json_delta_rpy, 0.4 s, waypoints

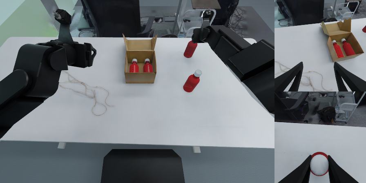R 823 -296 133, 75 2 -67, 3 -100 0, 30. L 551 208 284, 79 -17 -58, -21 -98 1, 60. Base. Camera 219 23 580, 50 2 -87, 0 -100 -2

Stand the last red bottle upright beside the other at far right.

{"right": {"position": {"x": -0.3, "y": 1.1, "z": -1.5}, "rotation": {"roll": 0.0, "pitch": 0.2, "yaw": 0.0}, "grip": 0.53}, "left": {"position": {"x": 0.0, "y": 0.0, "z": -0.1}, "rotation": {"roll": 0.0, "pitch": -0.1, "yaw": 0.0}, "grip": 0.61}}
